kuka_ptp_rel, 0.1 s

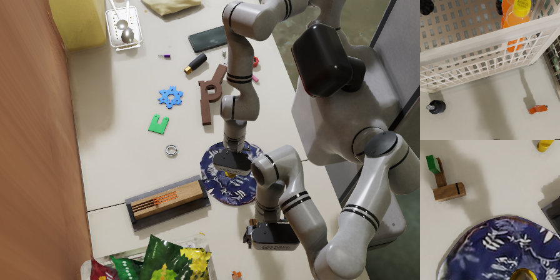R joints -60 -97 -15 -81 -45 -34 186, 254 -6 96, 0 1 -100, 91 -41 -1, 20. L joints -57 -59 121 118 89 105 31, 243 272 231, 1 20 -98, 97 -25 -5, 64. Camera 436 542 1385, -9 -44 -89, -98 21 0

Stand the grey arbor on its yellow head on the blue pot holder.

R: PTP_REL {A1 -0.37, A2 -1.07, A3 0.01, A4 0.61, A5 -0.49, A6 0.52, A7 -0.76}
R: GRIP(0.0)
